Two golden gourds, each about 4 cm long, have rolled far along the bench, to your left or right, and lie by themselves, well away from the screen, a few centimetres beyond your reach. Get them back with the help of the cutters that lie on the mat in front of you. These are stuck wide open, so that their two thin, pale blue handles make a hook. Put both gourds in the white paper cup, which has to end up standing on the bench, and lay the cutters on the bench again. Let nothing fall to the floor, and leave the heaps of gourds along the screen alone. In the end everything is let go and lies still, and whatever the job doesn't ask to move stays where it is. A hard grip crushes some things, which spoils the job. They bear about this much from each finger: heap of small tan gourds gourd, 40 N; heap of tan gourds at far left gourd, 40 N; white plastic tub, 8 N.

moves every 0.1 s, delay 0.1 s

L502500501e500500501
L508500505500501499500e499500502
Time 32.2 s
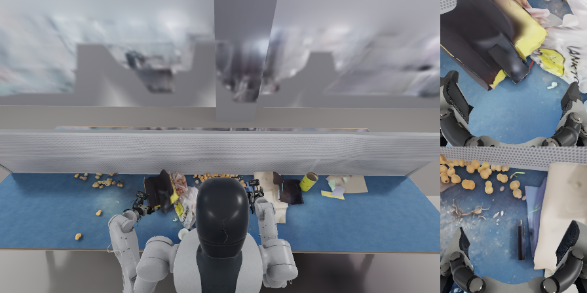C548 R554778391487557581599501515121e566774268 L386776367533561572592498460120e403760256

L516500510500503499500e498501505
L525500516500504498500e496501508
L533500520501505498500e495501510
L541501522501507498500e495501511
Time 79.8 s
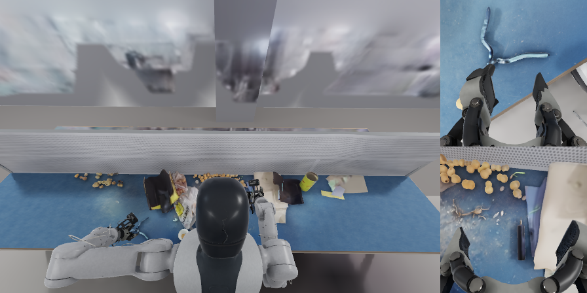C548 R554778391487557581599501515121e566774268 L356803329525589537579503439047e365680272

L464503501501485498500
L463503501501484498500
L464503501501484498500
L463503500501485498500
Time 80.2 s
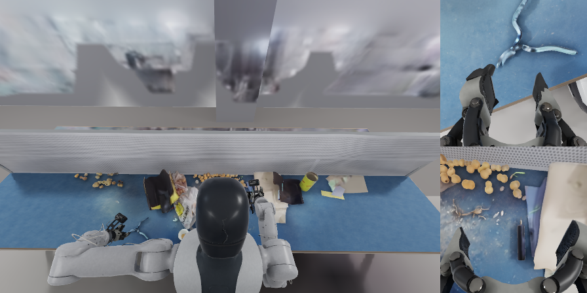C548 R554778391487557581599501515121e566774268 L342804331519588544591502458047e364684274

L464506500500487498500
L464509500500488498500
L469512501501491499500
L474513500501494500500
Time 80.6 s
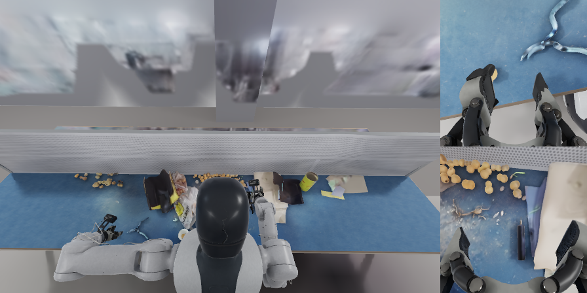C548 R554778391487557581599501515121e566774268 L328806331513587547597499475047e363691276

L481512500500496500500
L489507500
L492506500
L492507500
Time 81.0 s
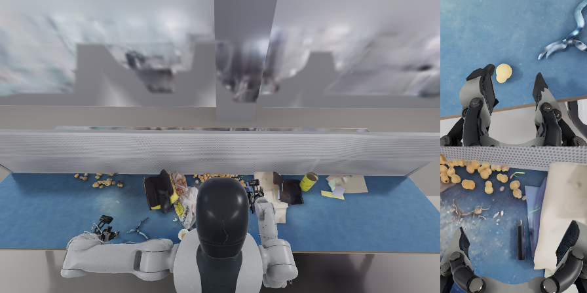C548 R554778391487557581599501515121e566774268 L321810332511587548598499479047e362698279

L492508500
L494507500
L495505500
L496504500
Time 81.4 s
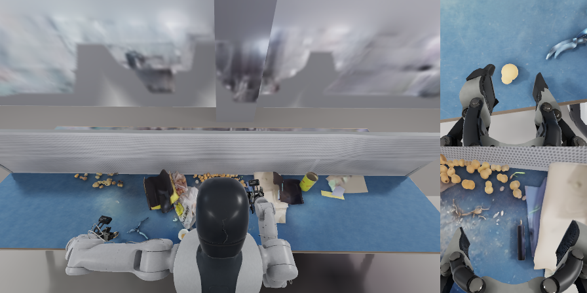C548 R554778391487557581599501515121e566774268 L318813332511587548598499479047e362702281

L496504500
L496505499
L496505499
L497503499
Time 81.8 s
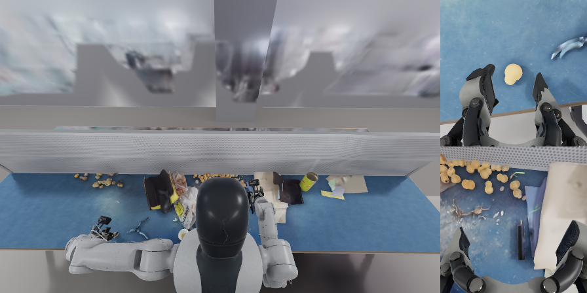C548 R554778391487557581599501515121e566774268 L316815332511587548598499479047e363705282

hold
hold
hold
hold
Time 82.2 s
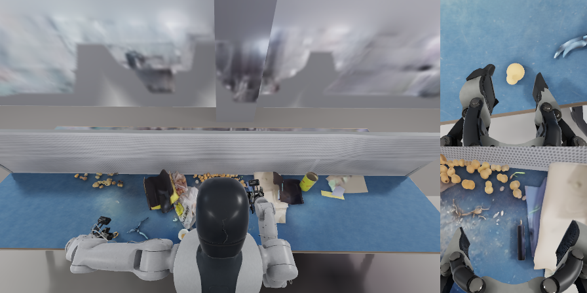C548 R554778391487557581599501515121e566774268 L316815332511587548598499479047e363707283

L501507501
L501512501
L502514501
L501508501
L500506501
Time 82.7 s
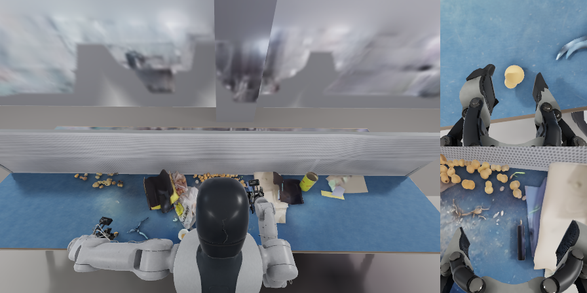C548 R554778391487557581599501515121e566774268 L316819332511587548598499479047e364711284

L500506501
L500507501
L500506501
L500505501
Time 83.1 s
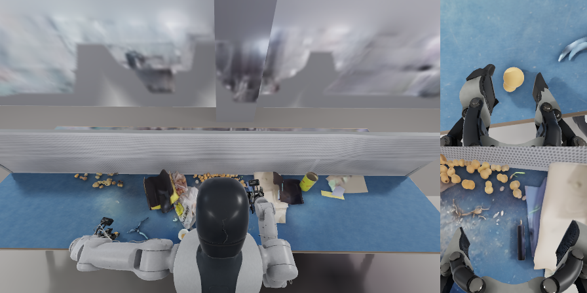C548 R554778391487557581599501515121e566774268 L316822332511587548598499479047e364713284

L500505501
L500505501
L500503500500499499492
L500501500500499499492
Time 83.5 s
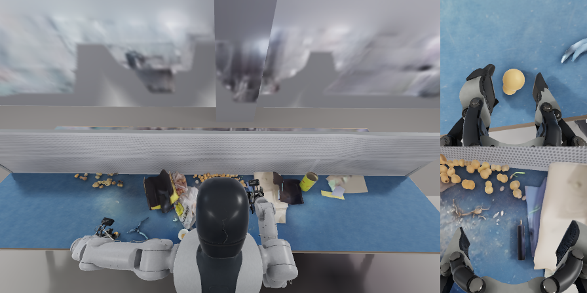C548 R554778391487557581599501515121e566774268 L316824332511587548598499479046e365716285

L499500500500499500484
L500500500500500500484
L500500500500500500484
L499499500500500500484
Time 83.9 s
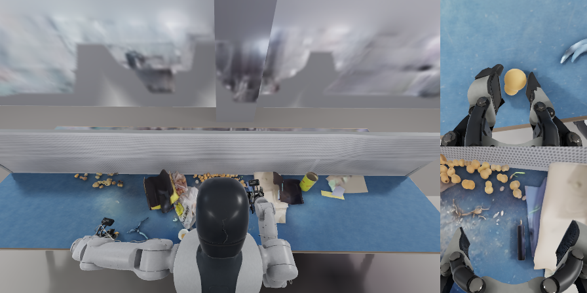C548 R554778391487557581599501515121e566774268 L317824332511587548598498480028e365716285

L500500500500500500484
L500500500500500500492
L500500500500500500492
L500500500500500500492
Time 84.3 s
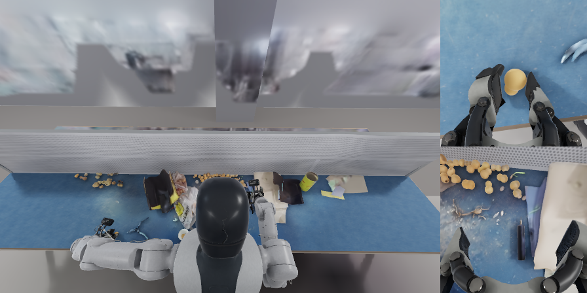C548 R554778391487557581599501515121e566774268 L316824332511587548598498480027e365715285

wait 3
L502485500
L504470500
L513454503501501500490
L525450503501502500490
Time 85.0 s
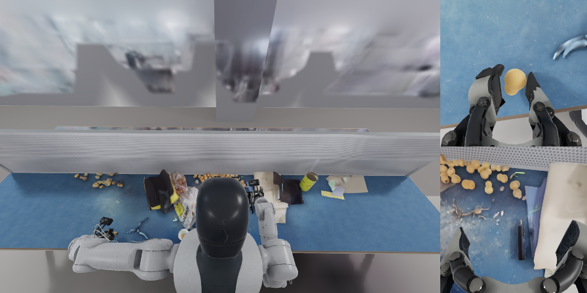C548 R554778391487557581599501515121e566774268 L318817331511588547598498480027e363706282

L532461503501507500490
L533474502501511500490
L536486501501514499490
L536490501501515500490
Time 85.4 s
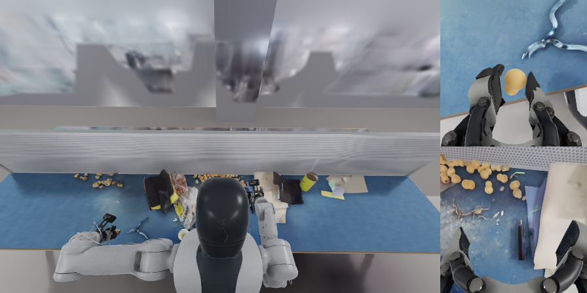C548 R554778391487557581599501515121e566774268 L330804331516587546595499469027e363689276

L537494501501516500490
L537494502501517500490
L536495502500517500490
L536495502500517500490
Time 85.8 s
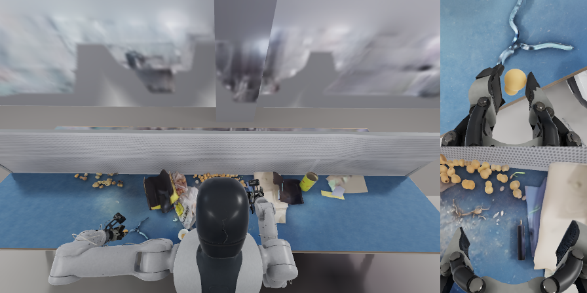C548 R554778391487557581599501515121e566774268 L345802330526588540585499447027e364684274

L537495502501517500490
L537495501501517500490
L537495501501517500490
L537496502501517500490
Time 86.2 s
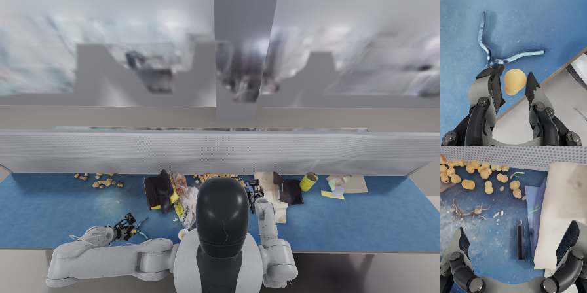C548 R554778391487557581599501515121e566774268 L359801329535588532570499428027e365681273

L537496502501517500490
L536495501500517501490
L536495501500517501490
L537495501501518500490
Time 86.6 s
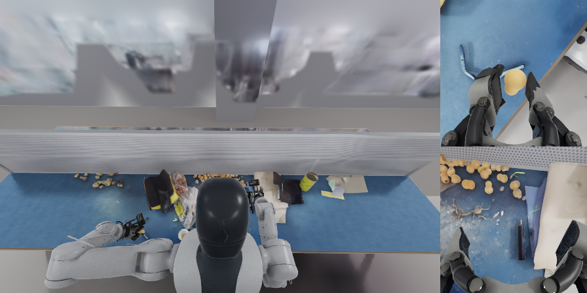C548 R554778391487557581599501515121e566774268 L373800328541588523550499413027e365679272

L537496501501518500490
L537496501500517500490
L538496501500517500490
L538496501501518500490
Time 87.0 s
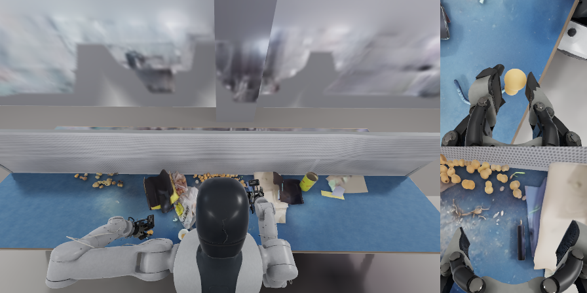C548 R554778391487557581599501515121e566774268 L388799327544589512527499404027e365680272

L538496501501518500490
L538496501500517500490
L538496501500517500490
L538496502501518499490
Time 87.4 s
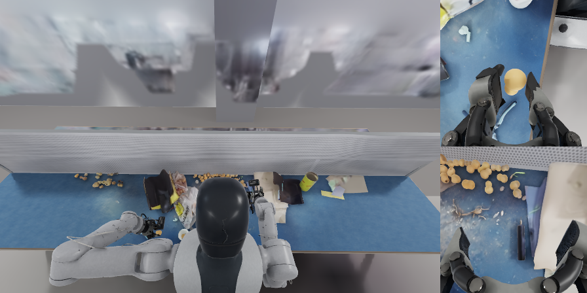C548 R554778391487557581599501515121e566774268 L402798325545589500503498400027e364683274

L537496502501518499490
L537496502501517500490
L538497502501516500490
L539498501501515500490
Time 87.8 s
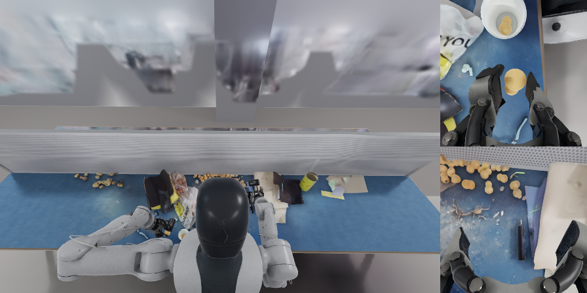C548 R554778391487557581599501515121e566774268 L416797324544589488478498402027e363690278

L535501501501510500490
L530503502501506499490
L523503501500505499490
L514501501500503499490
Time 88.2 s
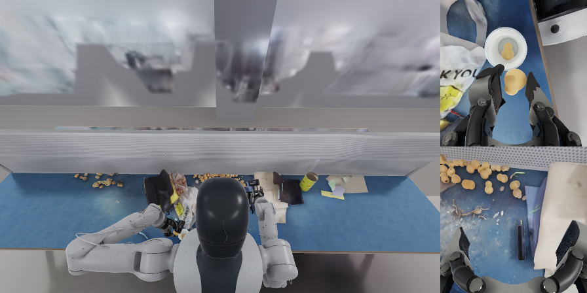C548 R554778391487557581599501515121e566774268 L428798324541589483466498406027e362698282

L512501502
L511503501
L512503501
L509503500
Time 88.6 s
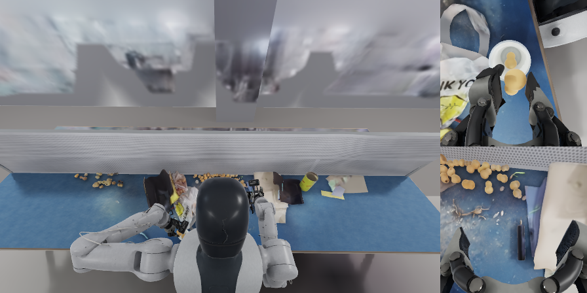C548 R554778391487557581599501515121e566774268 L433799324541589483464498407027e363702284

L508502500
L507502499
L507502499
L507502499
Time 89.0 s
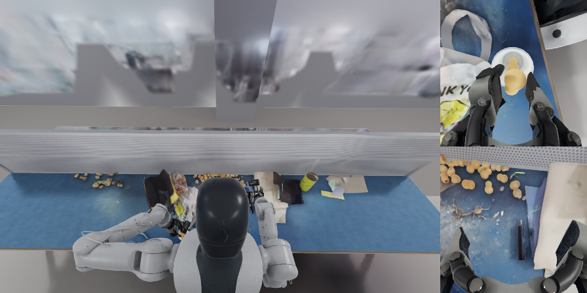C548 R554778391487557581599501515121e566774268 L436800324541589483464499407027e363705285

L507502499
L504501499
hold
hold
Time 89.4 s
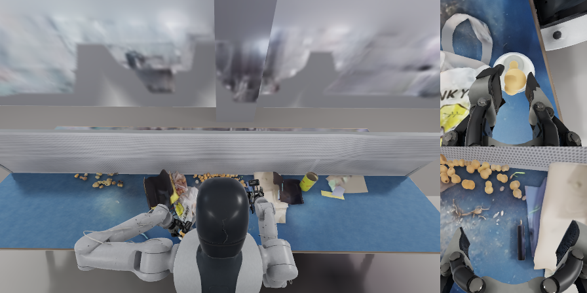C548 R554778391487557581599501515121e566774268 L438800324542589483464499407027e363706286

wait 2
L501502500505500504490
L500505501510500508490
L501505497512500510490
L500506497512499510490
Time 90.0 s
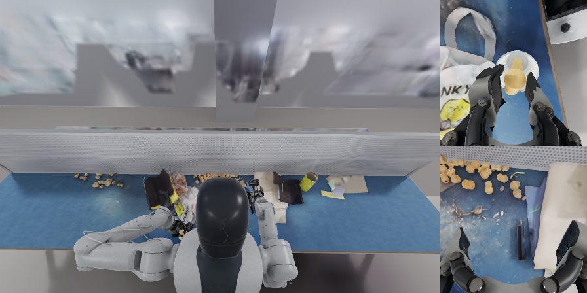C548 R554778391487557581599501515121e566774268 L438802325535593492465505407027e363705285

L501507496511499510490
L501508497510500510490
L503509497505501505490
L503510497
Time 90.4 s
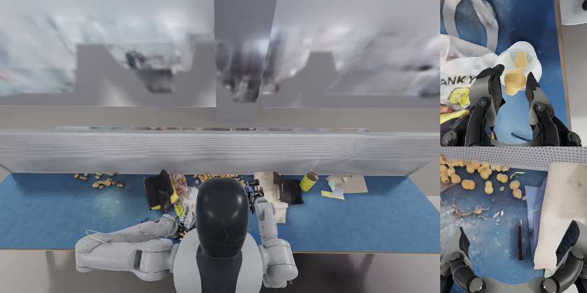C548 R554778391487557581599501515121e566774268 L438805324522597508464515408027e363707285

L499510500
L500505500
L500504500
L500505500
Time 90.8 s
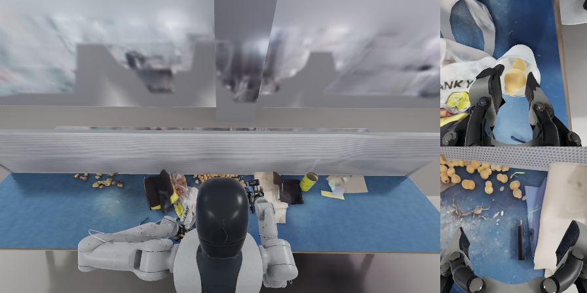C548 R554778391487557581599501515121e566774268 L438808324522597508464515408027e363709286

L499507500
L499507501
L499506501
L500503501501500500514
